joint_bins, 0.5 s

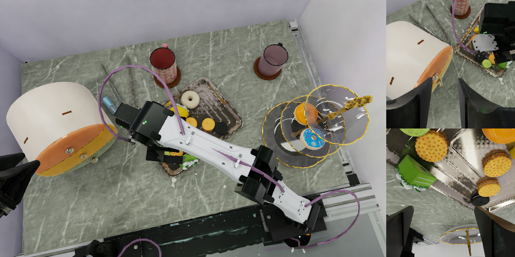R joints 52 139 136 -90 4 -21, 279 13 105, 2 -8 -100, 95 -29 5, 82. L joints 25 63 91 -69 51 35, 251 294 375, 76 -49 -42, -54 -84 0, 34. Camera 148 3 761, 25 -5 -97, -20 -98 0

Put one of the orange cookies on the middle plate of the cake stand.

129 134 122 143 126 137 240 128 128 128 128 128 128 102
